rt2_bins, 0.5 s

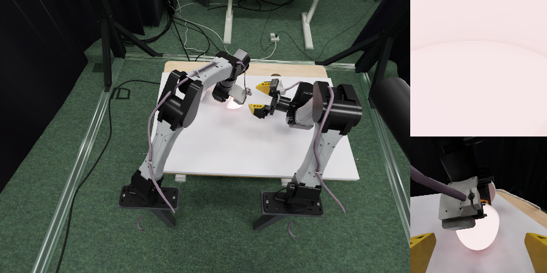R 395 -129 95, 34 94 -6, 94 -34 0, 94. L 436 4 51, 29 10 -95, -90 37 -24, 22. Camera -190 47 824, 48 2 -88, 4 -100 0

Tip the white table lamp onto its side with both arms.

0 127 127 128 128 128 128 0 128 128 128 128 128 128 253
